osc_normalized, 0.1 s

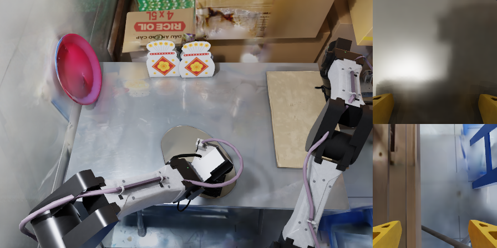R 477 -489 15, -2 -49 -87, -100 2 1, 61. L 233 -38 19, 37 -13 -92, -33 -95 0, 78. Camera -12 -27 825, 46 4 -89, 1 -100 -4

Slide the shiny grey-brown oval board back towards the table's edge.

[0.000, 0.000, 0.000, 0.000, 0.000, 0.000, -0.30, -0.025, -0.019, 0.001, -0.003, -0.004, 0.073, -0.67]
